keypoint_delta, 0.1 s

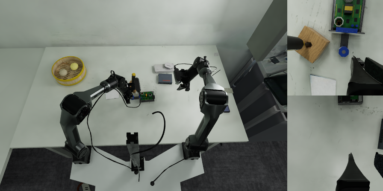R 227 858 559, -34 94 -1, -10 -3 99, 38. L -68 893 503, 25 96 13, 17 9 -98, 16. Camera 972, 1 87 50, 100 -1 0

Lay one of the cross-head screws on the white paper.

R500500500500500504501500496 L454504492522490526524493495
